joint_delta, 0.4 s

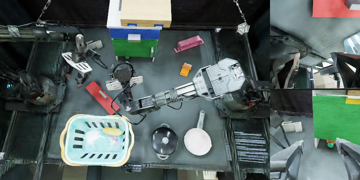R joints 12 41 -12 -83 83 119, 99 85 146, 95 26 -17, 27 -96 0, 56. L joints 29 -8 38 -18 87 -15, 23 291 120, -50 25 -83, -62 -77 14, 63. Camera -244 3 777, 34 2 -94, 3 -100 -1

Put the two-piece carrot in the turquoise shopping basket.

R471558475501507542500 L500500500500500500501
